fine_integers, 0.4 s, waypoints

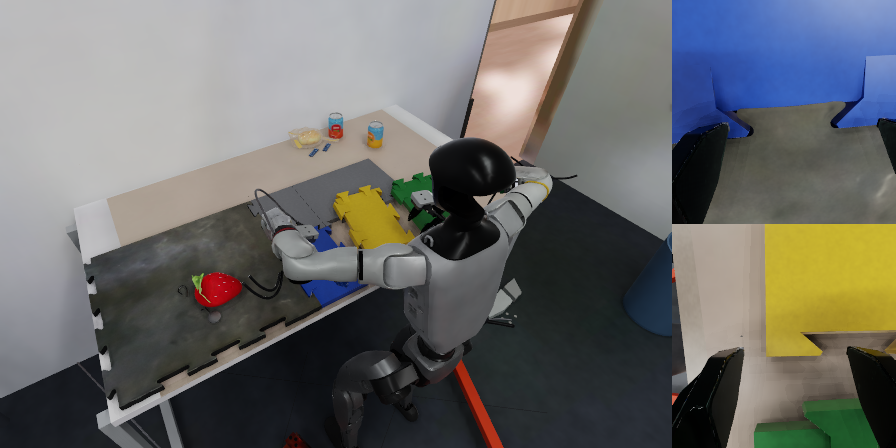R 235 -120 55, 13 57 -81, 99 -11 9, 59. L 274 247 40, -12 -18 -98, -99 -3 13, 83. Camera -354 467 828, 63 -35 -69, -48 -88 0
23532,-12024,5547,-19813,-18325,-7239,5923,27421,24736,3978,21094,-20305,579,8282

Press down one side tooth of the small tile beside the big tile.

23582,-11988,5575,-19816,-18320,-7150,5964,26223,24936,1885,21065,-20017,-113,8320
